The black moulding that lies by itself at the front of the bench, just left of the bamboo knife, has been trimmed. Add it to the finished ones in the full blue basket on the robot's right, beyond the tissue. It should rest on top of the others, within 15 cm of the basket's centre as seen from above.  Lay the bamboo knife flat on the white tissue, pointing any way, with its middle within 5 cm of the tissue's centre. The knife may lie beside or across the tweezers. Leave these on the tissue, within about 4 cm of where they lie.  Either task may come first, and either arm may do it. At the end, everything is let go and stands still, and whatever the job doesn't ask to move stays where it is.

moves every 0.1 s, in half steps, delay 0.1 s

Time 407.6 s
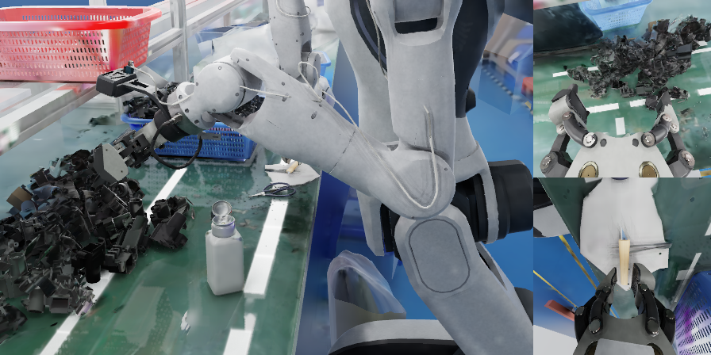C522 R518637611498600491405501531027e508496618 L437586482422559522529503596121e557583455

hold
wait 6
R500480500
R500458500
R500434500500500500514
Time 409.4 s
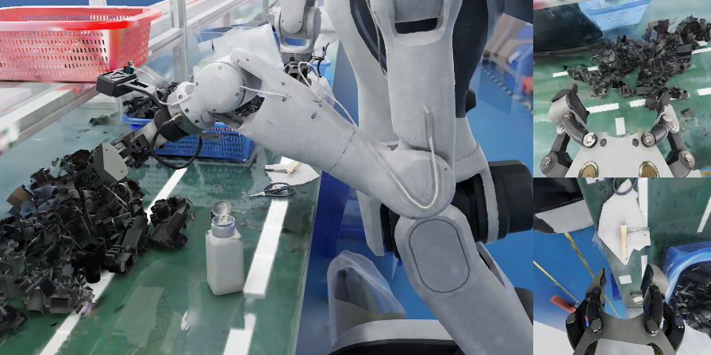C522 R518610611498600491405501532065e523468613 L437586482422559522529503596121e557583455

hold
hold
hold
hold
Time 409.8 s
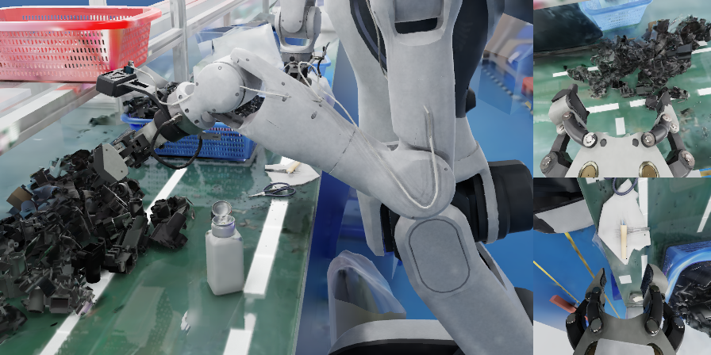C522 R518610611498600491405501532065e524468613 L437586482422559522529503596121e557583455

hold
hold
hold
hold
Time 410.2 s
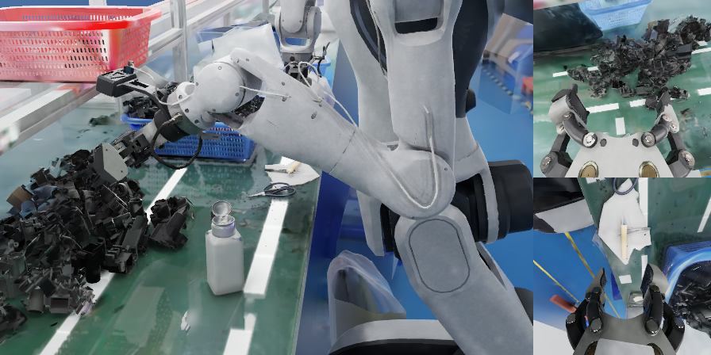C522 R518610611498600491405501532065e524468613 L437586482422559522529503596121e557583455

hold
hold
hold
hold
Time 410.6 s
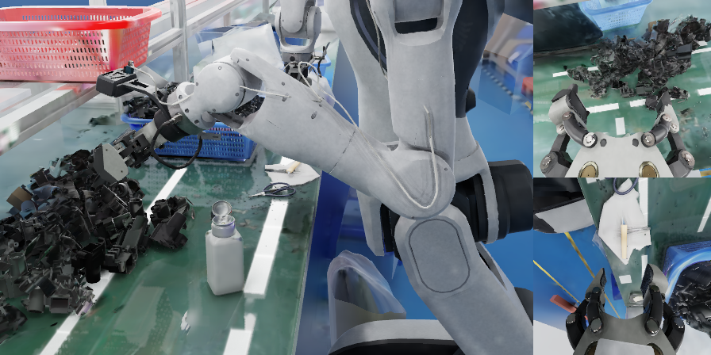C522 R518610611498600491405501532065e524468613 L437586482422559522529503596121e557583455

done
